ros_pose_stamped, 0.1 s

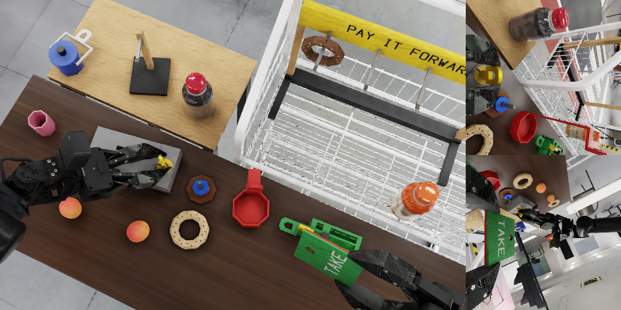R 306 -31 241, 11 99 -13, 41 7 91, 72. L 382 316 63, 61 -63 -49, -71 -70 1, 25. Camera 190 89 985, 27 12 -96, 40 -92 0
right_pose: {position: {x: 0.3060, y: -0.0313, z: 0.2405}, orientation: {x: -0.196, y: -0.724, z: -0.654, w: 0.099}}
right_gripper: {position: 0.0720}
left_pose: {position: {x: 0.3820, y: 0.3158, z: 0.0634}, orientation: {x: 0.797, y: -0.331, z: 0.465, w: 0.200}}
left_gripper: {position: 0.0253}

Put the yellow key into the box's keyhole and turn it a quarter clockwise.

right_pose: {position: {x: 0.3057, y: -0.0310, z: 0.2406}, orientation: {x: -0.196, y: -0.724, z: -0.654, w: 0.099}}
right_gripper: {position: 0.0583}
left_pose: {position: {x: 0.3830, y: 0.3171, z: 0.0623}, orientation: {x: 0.767, y: -0.396, z: 0.446, w: 0.238}}
left_gripper: {position: 0.0122}
